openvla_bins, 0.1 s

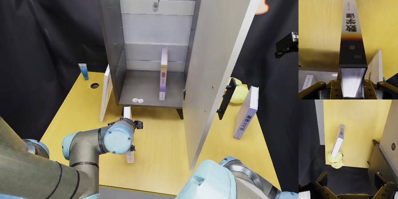R 422 -128 572, 2 25 97, -100 -1 2, 87. L -95 100 823, -4 -3 100, -100 5 -4, 31. Camera 908, 0 -69 -73

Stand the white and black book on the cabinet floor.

128 128 128 128 128 128 255 129 127 128 128 128 128 0
